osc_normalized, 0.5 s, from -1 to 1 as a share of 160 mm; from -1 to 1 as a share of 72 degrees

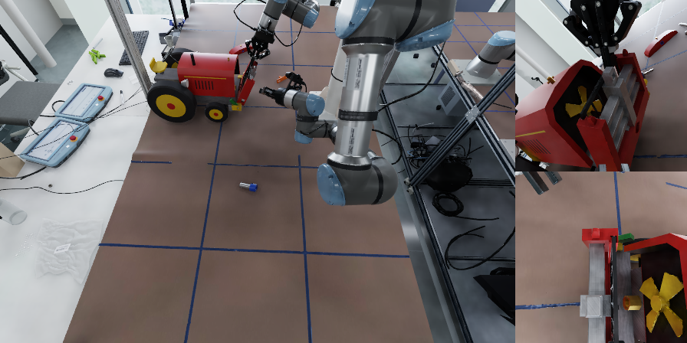R 446 -44 249, 40 24 -89, 92 -5 40, 4. L 386 140 222, 66 -67 -34, -67 -33 -67, 16. Camera 375 1114 1009, 2 -56 -83, -100 -3 0

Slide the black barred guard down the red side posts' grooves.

[0.011, 0.001, -0.029, 0.000, 0.000, 0.000, 1.00, 0.000, 0.000, 0.000, 0.000, 0.000, 0.000, 0.63]
